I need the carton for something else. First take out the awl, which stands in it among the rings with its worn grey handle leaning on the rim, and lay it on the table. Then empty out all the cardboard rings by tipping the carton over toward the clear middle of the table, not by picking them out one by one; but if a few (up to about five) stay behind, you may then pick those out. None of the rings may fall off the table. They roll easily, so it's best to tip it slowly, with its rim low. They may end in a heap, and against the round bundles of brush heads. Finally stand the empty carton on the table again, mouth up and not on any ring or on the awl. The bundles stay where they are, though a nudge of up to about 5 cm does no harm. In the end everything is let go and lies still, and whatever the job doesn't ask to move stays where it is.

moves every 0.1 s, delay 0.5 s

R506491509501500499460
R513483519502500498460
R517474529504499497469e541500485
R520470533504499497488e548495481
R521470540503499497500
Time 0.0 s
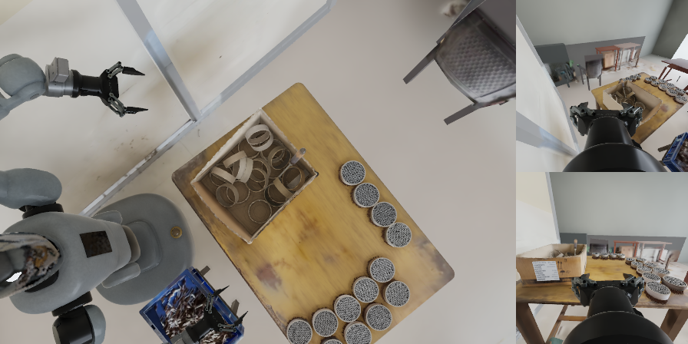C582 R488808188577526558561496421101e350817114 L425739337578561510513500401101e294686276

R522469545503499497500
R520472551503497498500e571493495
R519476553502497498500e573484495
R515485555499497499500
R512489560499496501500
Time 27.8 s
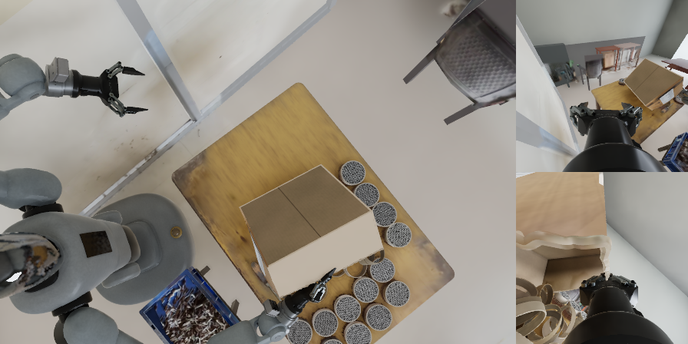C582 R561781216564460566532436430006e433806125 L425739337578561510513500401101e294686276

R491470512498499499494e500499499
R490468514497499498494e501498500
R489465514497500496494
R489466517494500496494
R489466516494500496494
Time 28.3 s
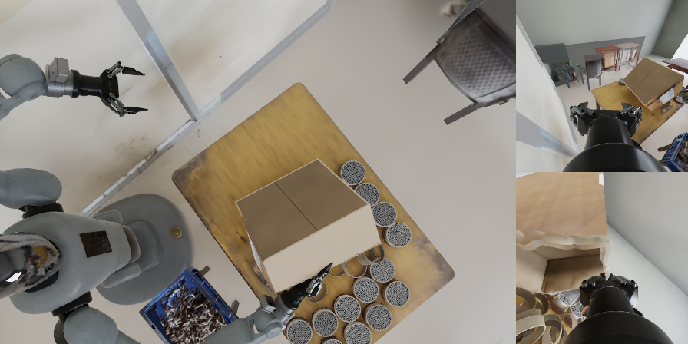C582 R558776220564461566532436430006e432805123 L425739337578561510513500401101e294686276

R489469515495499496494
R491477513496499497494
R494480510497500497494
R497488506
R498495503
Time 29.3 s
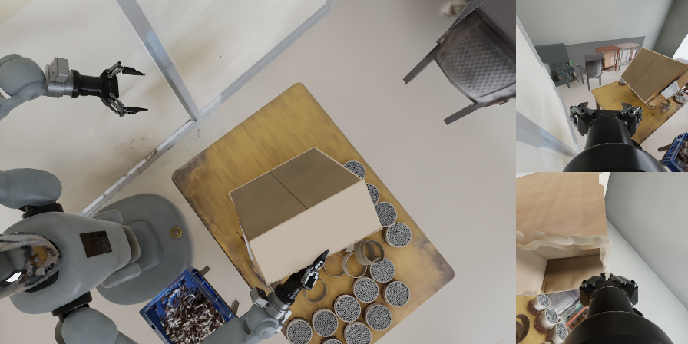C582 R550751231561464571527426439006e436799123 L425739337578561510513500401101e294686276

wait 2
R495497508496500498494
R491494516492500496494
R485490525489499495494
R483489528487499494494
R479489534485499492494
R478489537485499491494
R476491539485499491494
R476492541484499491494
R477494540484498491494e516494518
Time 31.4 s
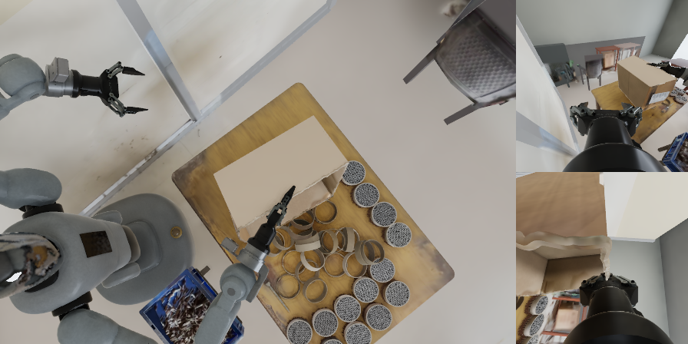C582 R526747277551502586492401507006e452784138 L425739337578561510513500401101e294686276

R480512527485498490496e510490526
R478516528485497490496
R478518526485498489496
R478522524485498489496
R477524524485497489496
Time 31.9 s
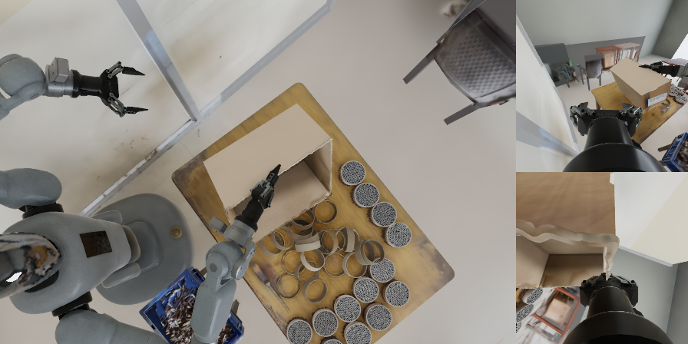C582 R516749291549517585473410534005e459775148 L425739337578561510513500401101e294686276

R478528521485498489496
R478531520485498489496
R477534519485498489496
R478535518485498489496
R479539519485498489496e501503530
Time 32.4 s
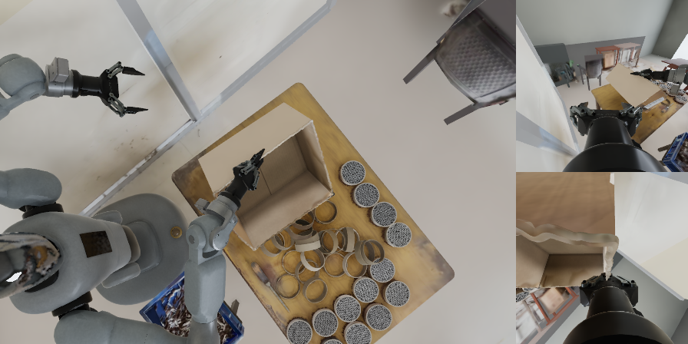C582 R504759304551531581456429555005e463769160 L425739337578561510513500401101e294686276

R480541520485498488496e500505534
R480544520486499490496
R483545519487500491496
R486540518489500492496
R489538517490501493496
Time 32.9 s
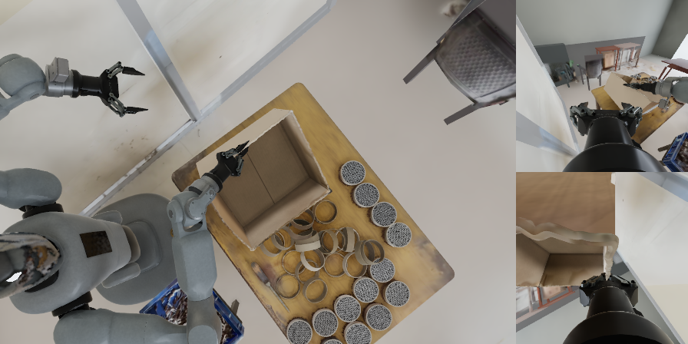C582 R493776314555541573442456569005e464766173 L425739337578561510513500401101e294686276

R493532513493501494496
R493529511495501496496
R497524507496501497496
R497520506496501498496
R500515504497501498496
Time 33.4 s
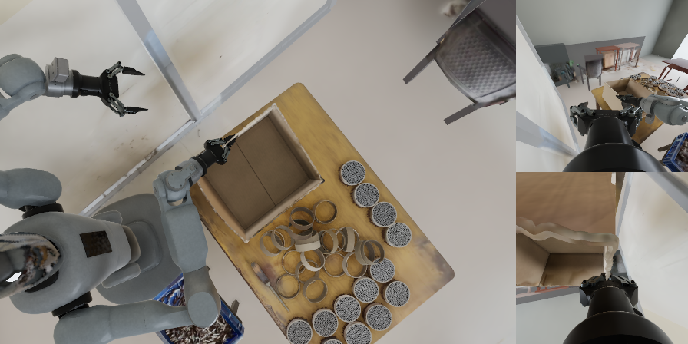C582 R483796324561546564435484574005e463767189 L425739337578561510513500401101e294686276

R499514503
R500510501
R501506499e500497502
R502503499e500495501
R502502499
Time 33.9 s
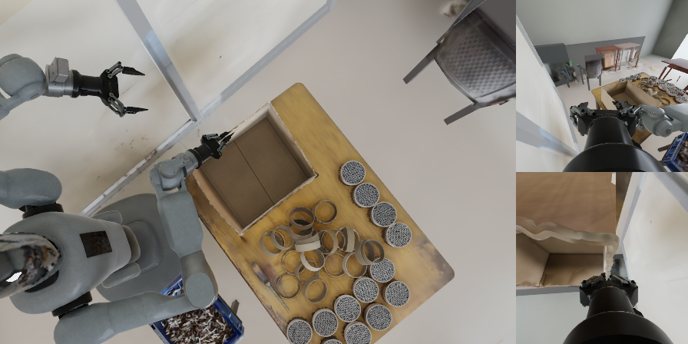C582 R479808329564548560434494575005e460769199 L425739337578561510513500401101e294686276

R502502499
R502502499
R502502499
R501502499
R501502499
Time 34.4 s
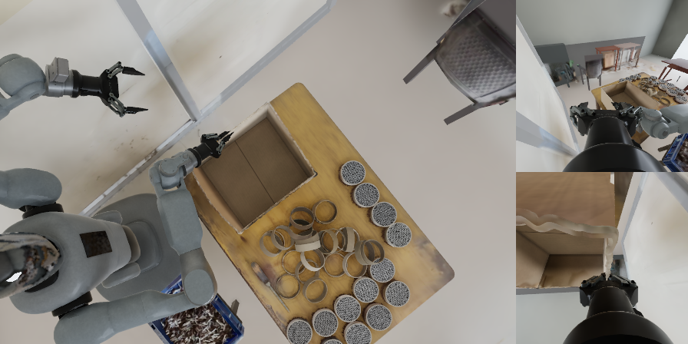C582 R479810330564548560434495575005e460769200 L425739337578561510513500401101e294686276

hold
hold
R500501499499500499540
R500501499499500499540
R500500501500500500533
R499499501500500500514
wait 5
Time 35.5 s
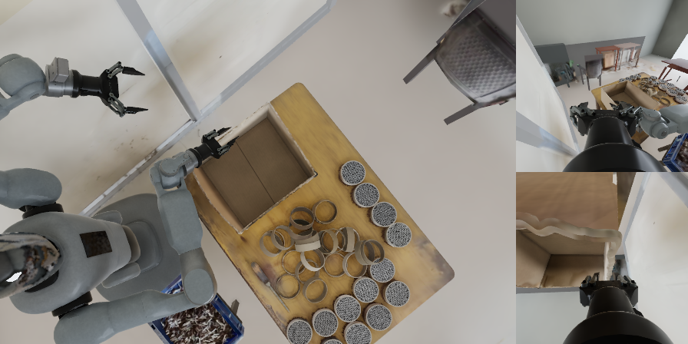C582 R480811329565547559435496576042e460769201 L425739337578561510513500401101e294686276

hold
R496488497
R493476494
R490465491
R488464488
R486463489
R486464489e502469493
R488470489e501465492
R491472489
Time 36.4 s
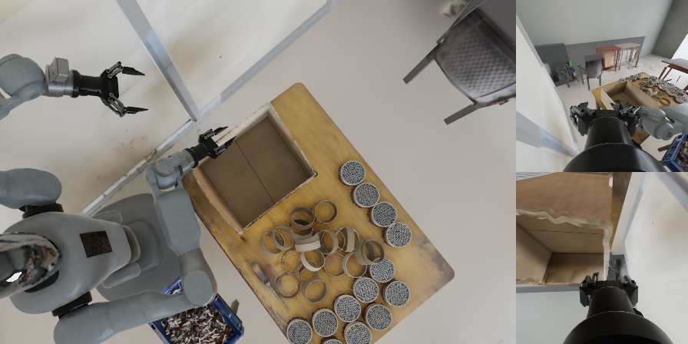C582 R477805328565548559435496576044e460766200 L425739337578561510513500401101e294686276

R495486493
R499495498e500492497
Re500495497
hold
hold
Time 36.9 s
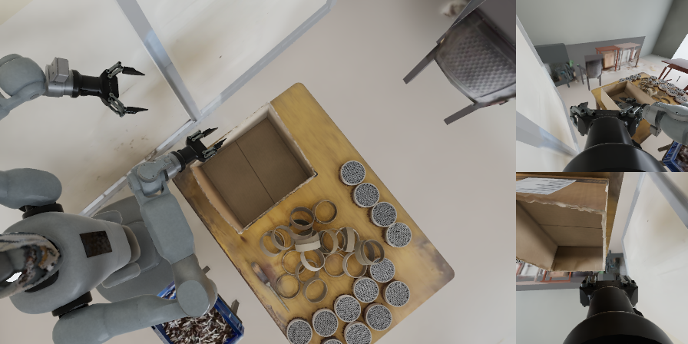C582 R470788322565548559435496576044e461754198 L425739337578561510513500401101e294686276

hold
hold
hold
hold
hold
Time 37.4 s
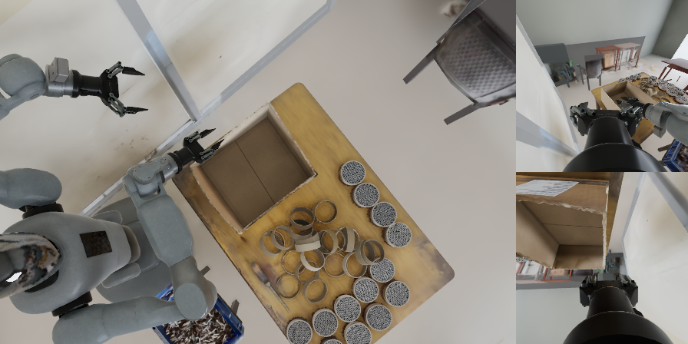C582 R469786321565547559435496576044e461751197 L425739337578561510513500401101e294686276

hold
hold
hold
hold
hold
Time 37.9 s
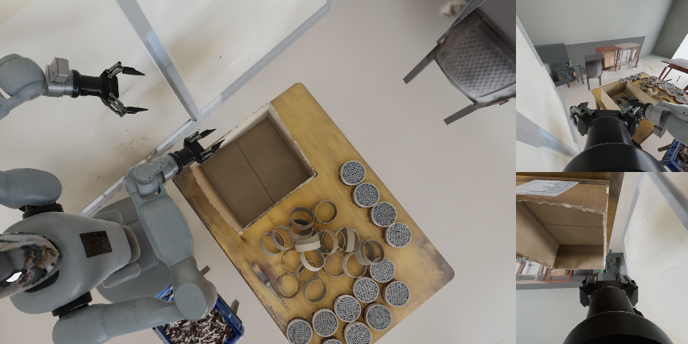C582 R470786321565547559435496576044e461751197 L425739337578561510513500401101e294686276

hold
hold
hold
hold
hold
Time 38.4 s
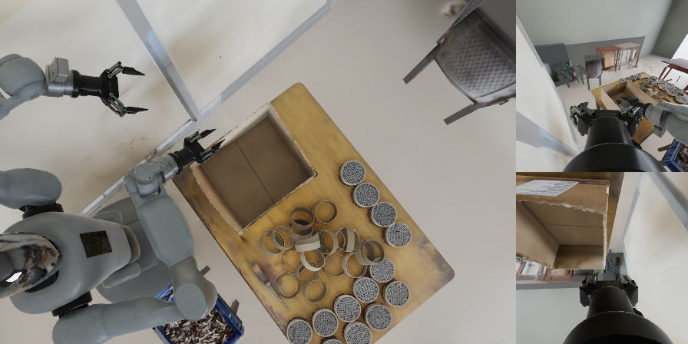C582 R470786321565547559435496576044e461751197 L425739337578561510513500401101e294686276

done
